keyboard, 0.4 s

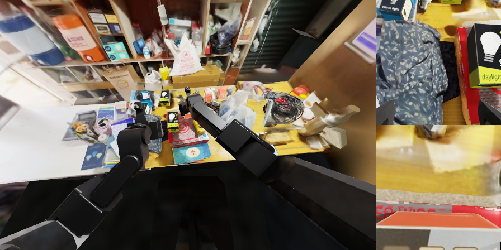R 9 511 403, -10 90 42, 97 0 25, 81. L -168 406 227, -8 76 65, 99 0 12, 73. Base. Camera 602, 0 86 50, 100 0 0

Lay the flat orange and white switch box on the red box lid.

R> r1 w1 x41
